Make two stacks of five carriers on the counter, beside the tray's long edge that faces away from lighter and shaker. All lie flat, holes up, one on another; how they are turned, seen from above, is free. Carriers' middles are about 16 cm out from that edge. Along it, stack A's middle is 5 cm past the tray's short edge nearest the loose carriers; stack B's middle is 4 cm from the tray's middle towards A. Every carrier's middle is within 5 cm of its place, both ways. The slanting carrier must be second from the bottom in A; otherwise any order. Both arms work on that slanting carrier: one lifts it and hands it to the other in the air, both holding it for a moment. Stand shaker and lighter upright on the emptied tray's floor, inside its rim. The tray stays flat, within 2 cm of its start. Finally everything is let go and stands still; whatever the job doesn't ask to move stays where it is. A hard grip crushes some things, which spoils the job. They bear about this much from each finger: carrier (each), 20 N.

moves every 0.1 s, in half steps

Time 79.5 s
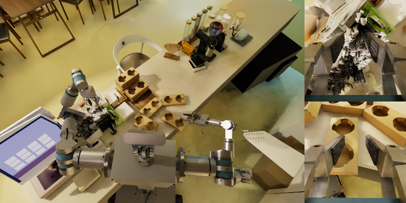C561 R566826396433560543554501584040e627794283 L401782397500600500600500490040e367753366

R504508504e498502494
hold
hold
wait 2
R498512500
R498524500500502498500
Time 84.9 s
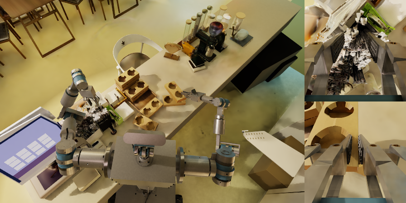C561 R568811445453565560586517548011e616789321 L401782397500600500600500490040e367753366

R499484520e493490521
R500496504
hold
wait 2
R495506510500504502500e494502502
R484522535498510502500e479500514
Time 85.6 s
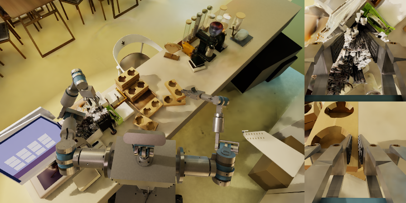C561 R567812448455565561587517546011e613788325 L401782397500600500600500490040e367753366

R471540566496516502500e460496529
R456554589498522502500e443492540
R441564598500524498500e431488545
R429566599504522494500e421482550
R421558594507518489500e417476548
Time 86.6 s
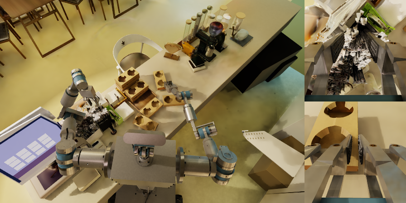C561 R537835485481561577598503522011e581778343 L401782397500600500600500490040e367753366

R486498507e490496503
hold
hold
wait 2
R500512502
R500524502500502498500
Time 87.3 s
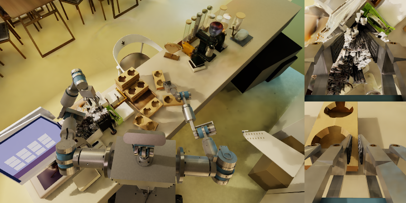C561 R535836487482560578598501522011e579778343 L401782397500600500600500490040e367753366

R500520500
R498512500
R500508500
R500508500500500500514
R500510500500500500509
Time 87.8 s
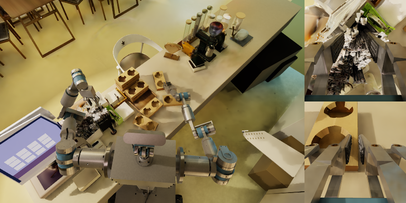C561 R536839487483560578598500521017e578778343 L401782397500600500600500490040e367753366

R500506500500500500525
R500502500500500500520
R500500500500500500513
hold
hold
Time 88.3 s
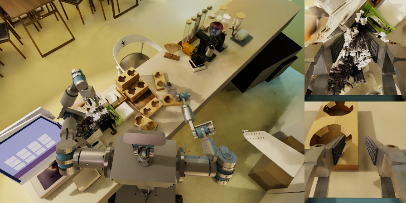C561 R536840487483560578598500521039e578778343 L401782397500600500600500490040e367753366

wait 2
R500488498
R500476496
R502472494
R502474494
R504476494
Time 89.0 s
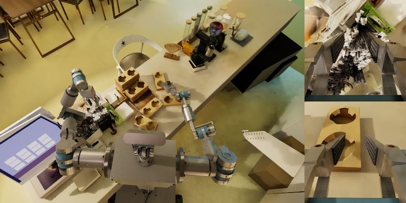C561 R534834486482560578598501522039e579778342 L401782397500600500600500490040e367753366

R502484498
R502486500500500500517e492502497
R500480500500500500517e490502497
R500488500500500502511
R498496500
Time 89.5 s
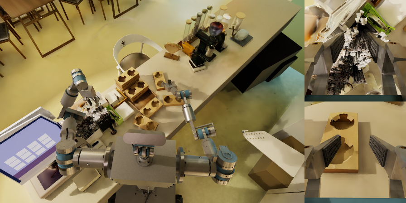C561 R535830485482560578598500522055e579779342 L401782397500600500600500490040e367753366

hold
hold
hold
R506494498498502500500e506500502
R519478489496504502500e526500504
R532466472492504503500e552502502
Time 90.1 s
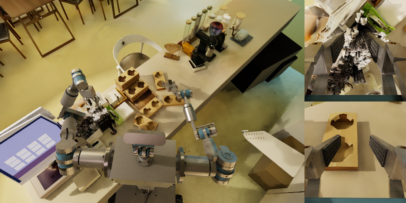C561 R537827483482562577598503520055e583779342 L401782397500600500600500490040e367753366

R538466447486506503500e572500503
R538478419480508501500e584498502
R540500391476506496500e590494498
R545522370473506492500e590492492
R549538366473506490500e581492488
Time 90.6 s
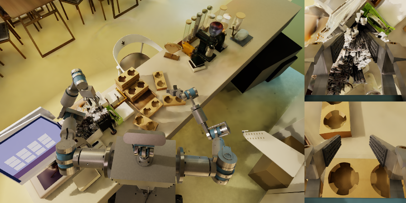C561 R547826456488576563599505512055e603778342 L401782397500600500600500490040e367753366

R544540385477504488500e563492489
R531526426487502491500e538494493
R514510471e516498497
R506502496
hold
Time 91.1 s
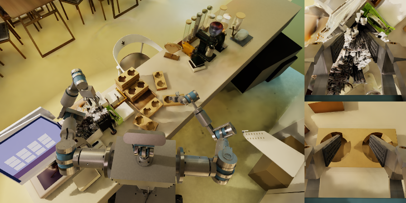C561 R552830444493582557599501511055e612778340 L401782397500600500600500490040e367753366

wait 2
R504512498
R506524498498502500500
R508526497
R502524502e485520485
R500526504e481522483
